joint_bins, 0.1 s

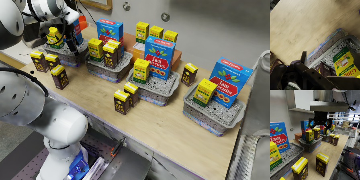R joints 5 -21 32 -139 -1 122 81, 373 248 220, 14 -14 -98, 70 71 0, 86. Camera -161 -398 790, 59 34 -73, 52 -85 2

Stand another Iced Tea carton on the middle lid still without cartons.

127 130 135 130 130 126 147 247
